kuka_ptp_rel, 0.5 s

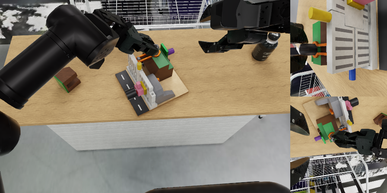R joints -84 -55 65 -128 -22 64 48, 536 -116 396, 57 39 -72, 80 -7 59, 50. L joints -79 29 -76 -76 -124 -48 32, 619 -5 237, 29 -65 -71, 92 40 1, 23. Camera 136 55 827, 45 -2 -89, -5 -100 0

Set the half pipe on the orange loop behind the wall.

R: GRIP(50.6)
L: PTP_REL {A1 0.38, A2 0.04, A3 0.13, A4 -0.20, A5 0.21, A6 0.24, A7 -0.75}
L: GRIP(42.5)
